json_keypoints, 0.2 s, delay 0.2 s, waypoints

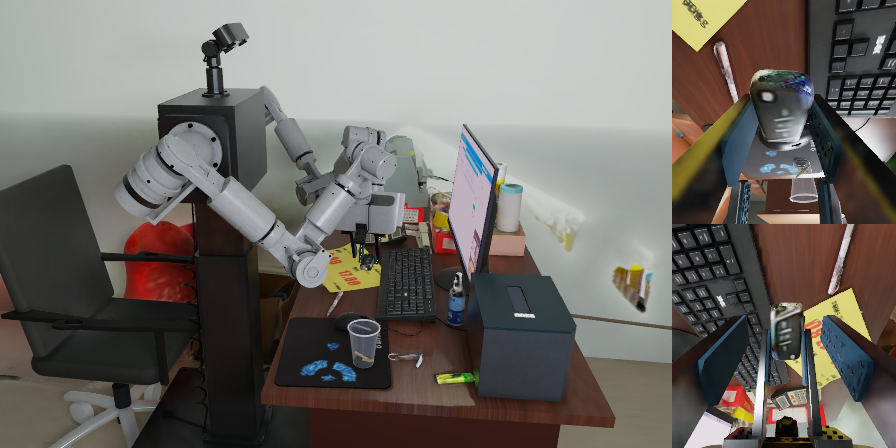R 379 -36 153, 5 36 -93, -99 14 0, 50. L 384 12 117, -6 -36 -93, 99 -14 0, 32. Camera 446 -1434 743, -10 93 -34, 99 10 0
{"right": {"points": [372.1, -79.5, 264.2, 413.2, -40.7, 152.7, 344.2, -30.7, 152.6]}, "left": {"points": [390.3, 55.4, 228.7, 409.3, 8.7, 116.8, 357.9, 16.1, 117.0]}}

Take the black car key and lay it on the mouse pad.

{"right": {"points": [370.7, -63.5, 232.1, 412.2, -26.0, 120.3, 342.8, -15.6, 120.0]}, "left": {"points": [389.6, 56.6, 228.9, 404.7, 11.9, 116.6, 363.9, 17.4, 116.5]}}
